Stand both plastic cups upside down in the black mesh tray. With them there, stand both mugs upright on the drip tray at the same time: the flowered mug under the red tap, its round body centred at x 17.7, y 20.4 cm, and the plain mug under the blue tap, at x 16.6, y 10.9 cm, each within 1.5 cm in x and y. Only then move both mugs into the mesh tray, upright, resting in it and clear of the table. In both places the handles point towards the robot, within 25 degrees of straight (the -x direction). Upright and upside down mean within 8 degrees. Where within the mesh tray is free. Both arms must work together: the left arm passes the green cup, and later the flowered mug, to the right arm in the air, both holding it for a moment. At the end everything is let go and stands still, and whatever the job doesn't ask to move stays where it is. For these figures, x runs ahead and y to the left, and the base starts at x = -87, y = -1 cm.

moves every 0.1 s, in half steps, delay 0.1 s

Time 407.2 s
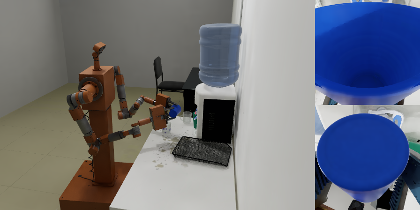C520 R529680707591487541517598492062e394729683 L533680714582514444516401500088e439723803 E500530

R500486480 L488484520
R499486478 L490484517e487502492
R500486480 L492486515e482502488
R500486482 L490486517
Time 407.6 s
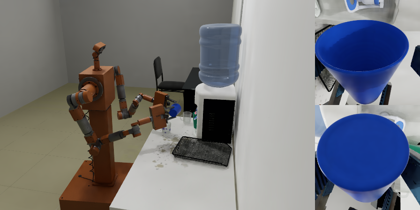C520 R529677702591487540518598492062e396729682 L530676717581513443516401499088e438723803 E500530

R500486480 L488482518
R499486478 L488484518
R499486478 L490484519
R500488480 L492486517e486502488
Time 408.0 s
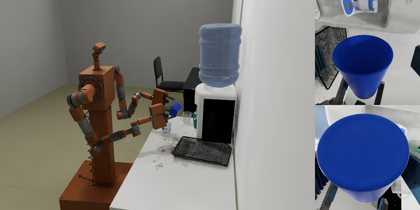C520 R529674698591487540518598492062e398729680 L528673722582514444517401500088e437724803 E500530

R501494490 L495492507e484502486
hold
hold
hold
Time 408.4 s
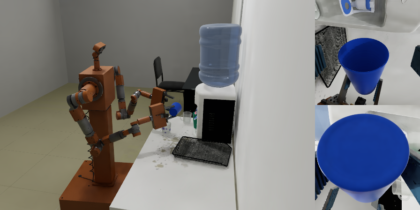C520 R529674696591487540518598492062e402729677 L527672722581513443516401499088e436724802 E500530

R513510492490500499500e517500488
R549536470460498501500e557498457
R588560431428498505500e603488423
R607558384414500508500e629470402
R601540355419502510500e631456399
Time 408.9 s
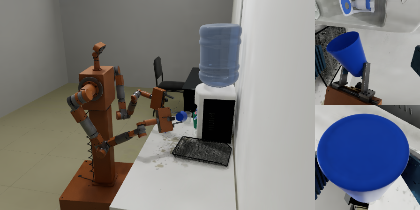C520 R545686683590512542514584448062e416725666 L527672722581513443516401499088e436724802 E500530

R579516355435502510500e608450412
R546500400463500507500e568462443
R517494460488500501500e526484479
R503496494
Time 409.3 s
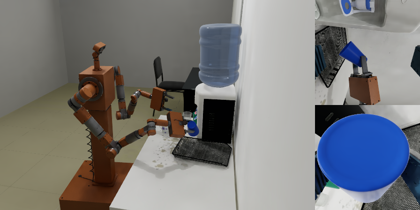C520 R556688661589528535510564423062e433719652 L527672722581513443516401499088e436724802 E500530

hold
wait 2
R512506499494502501500e508494503
R544522497481500506500e533478506
R576538499467498512500e562456511
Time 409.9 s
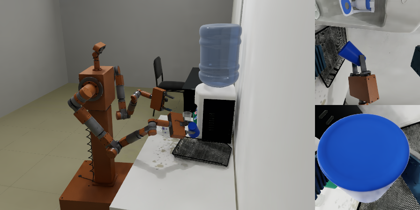C520 R560691660588533532507559419062e438715653 L527672722581513443516401499088e436724802 E500530

R597542500453496514500e578438515
R597542506444490517500e587424516
R588532507442486517500e583416516
R571518507446486517500e573418517
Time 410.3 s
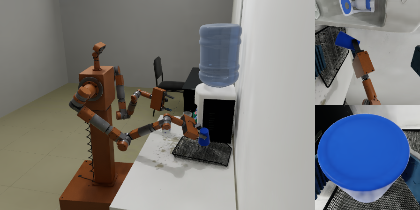C520 R580702660581556519508522403062e453702656 L527672722581513443516401499088e436724802 E500530

R549508506455486514500e554432514
R529500507473490507500e531458508
R510498503492496501500e510484503
hold
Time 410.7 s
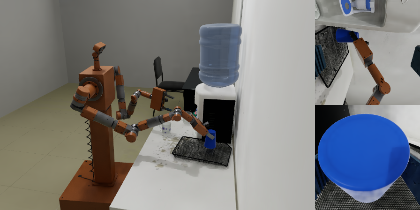C520 R588703661576564511514500401062e461692658 L527672723581513443516401499088e436724802 E500530

hold
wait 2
R500506500
R500512500
R500512500
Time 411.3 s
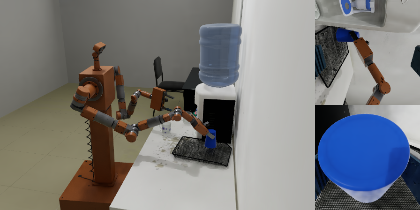C520 R588703661576564511514500401062e461692658 L527672723581513443516401499088e436724802 E500530

R500510500
R498510500
R498510500
R500510500
